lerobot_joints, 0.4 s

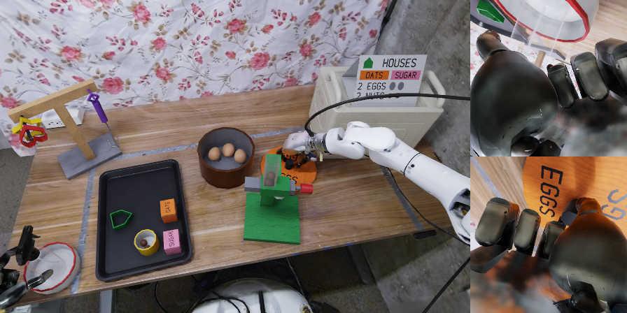R joints -10 -51 -60 -78 -43 24 21, 626 -192 34, 0 0 -100, -85 -53 0, 24, tips 2 -155 238, 2 -189 240, 9 -149 145, 31 -152 139, 49 -153 126. L joints 83 30 -42 -68 8 -43 -21, 380 570 87, 56 -63 -54, 75 66 0, 87, tips -44 124 229, -46 226 225, -17 158 128, 3 162 122, 21 171 111. Camera 48 100 885, 60 -10 -80, -16 -99 0
{"right_j1.pos": -9.8, "right_j2.pos": -51.3, "right_j3.pos": -59.9, "right_j4.pos": -77.7, "right_j5.pos": -43.1, "right_j6.pos": 23.9, "right_j7.pos": 20.6, "right_grip.pos": 25, "right_thumb_x.pos": 1.8, "right_thumb_y.pos": -154.5, "right_thumb_z.pos": 237.8, "right_index_x.pos": 2.2, "right_index_y.pos": -189.4, "right_index_z.pos": 239.7, "right_middle_x.pos": 9.1, "right_middle_y.pos": -149.2, "right_middle_z.pos": 144.8, "right_ring_x.pos": 30.7, "right_ring_y.pos": -152.5, "right_ring_z.pos": 138.6, "right_little_x.pos": 49.4, "right_little_y.pos": -152.6, "right_little_z.pos": 126.0, "left_j1.pos": 83.2, "left_j2.pos": 30.4, "left_j3.pos": -41.5, "left_j4.pos": -68.0, "left_j5.pos": 8.2, "left_j6.pos": -43.4, "left_j7.pos": -20.6, "left_grip.pos": 92, "left_thumb_x.pos": -43.8, "left_thumb_y.pos": 123.8, "left_thumb_z.pos": 228.6, "left_index_x.pos": -45.6, "left_index_y.pos": 226.5, "left_index_z.pos": 225.5, "left_middle_x.pos": -16.9, "left_middle_y.pos": 158.5, "left_middle_z.pos": 127.7, "left_ring_x.pos": 3.2, "left_ring_y.pos": 161.9, "left_ring_z.pos": 121.8, "left_little_x.pos": 20.6, "left_little_y.pos": 170.8, "left_little_z.pos": 110.8}

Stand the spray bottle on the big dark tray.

{"right_j1.pos": -9.8, "right_j2.pos": -51.3, "right_j3.pos": -59.9, "right_j4.pos": -77.7, "right_j5.pos": -43.1, "right_j6.pos": 23.9, "right_j7.pos": 20.6, "right_grip.pos": 0, "right_thumb_x.pos": 1.6, "right_thumb_y.pos": -153.8, "right_thumb_z.pos": 238.1, "right_index_x.pos": 2.2, "right_index_y.pos": -189.1, "right_index_z.pos": 239.5, "right_middle_x.pos": 9.1, "right_middle_y.pos": -149.2, "right_middle_z.pos": 144.8, "right_ring_x.pos": 30.7, "right_ring_y.pos": -152.5, "right_ring_z.pos": 138.6, "right_little_x.pos": 49.4, "right_little_y.pos": -152.6, "right_little_z.pos": 126.0, "left_j1.pos": 83.1, "left_j2.pos": 29.7, "left_j3.pos": -41.3, "left_j4.pos": -69.0, "left_j5.pos": 8.4, "left_j6.pos": -42.4, "left_j7.pos": -20.4, "left_grip.pos": 14, "left_thumb_x.pos": -37.9, "left_thumb_y.pos": 139.7, "left_thumb_z.pos": 228.9, "left_index_x.pos": -38.8, "left_index_y.pos": 210.2, "left_index_z.pos": 226.7, "left_middle_x.pos": -16.9, "left_middle_y.pos": 158.4, "left_middle_z.pos": 127.7, "left_ring_x.pos": 3.3, "left_ring_y.pos": 161.9, "left_ring_z.pos": 121.9, "left_little_x.pos": 20.6, "left_little_y.pos": 170.8, "left_little_z.pos": 110.8}
